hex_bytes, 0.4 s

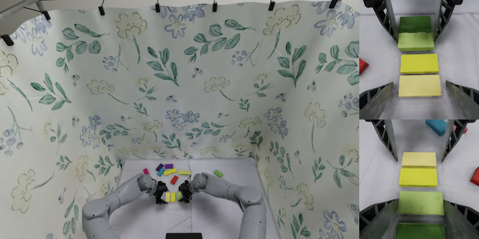R -42 1235 454, -58 82 0, 0 0 100, 59. L -127 1238 450, 50 86 0, 0 0 -100, 78. Camera 1254, -2 73 68, 100 3 0

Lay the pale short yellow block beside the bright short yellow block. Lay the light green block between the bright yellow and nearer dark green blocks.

7F97F8802803808807000800800800800800800014
